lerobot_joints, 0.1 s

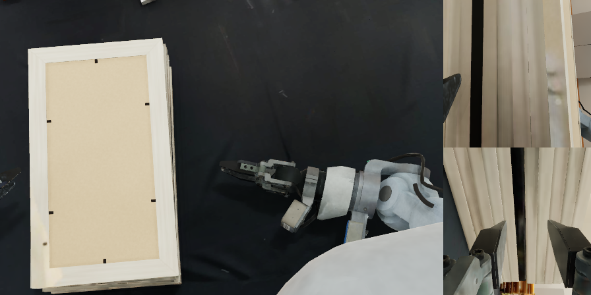R joints -60 68 -13 50 -98 25 55, 341 16 95, 42 90 -6, 3 5 100, 33. L joints 57 -47 -15 -38 -51 37 82, 386 341 145, 43 -86 -29, -7 -35 93, 101. Camera 94 79 1175, 25 -6 -97, -21 -98 0
{"right_j1.pos": -59.9, "right_j2.pos": 67.9, "right_j3.pos": -12.9, "right_j4.pos": 50.4, "right_j5.pos": -98.1, "right_j6.pos": 25.5, "right_j7.pos": 54.7, "right_grip.pos": 32, "left_j1.pos": 57.3, "left_j2.pos": -46.8, "left_j3.pos": -14.5, "left_j4.pos": -38.1, "left_j5.pos": -50.6, "left_j6.pos": 36.8, "left_j7.pos": 81.6, "left_grip.pos": 100}

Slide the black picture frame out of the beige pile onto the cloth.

{"right_j1.pos": -57.2, "right_j2.pos": 71.2, "right_j3.pos": -14.6, "right_j4.pos": 45.4, "right_j5.pos": -99.9, "right_j6.pos": 24.1, "right_j7.pos": 56.5, "right_grip.pos": 29, "left_j1.pos": 51.8, "left_j2.pos": -48.8, "left_j3.pos": -10.3, "left_j4.pos": -29.6, "left_j5.pos": -47.7, "left_j6.pos": 36.6, "left_j7.pos": 87.2, "left_grip.pos": 100}
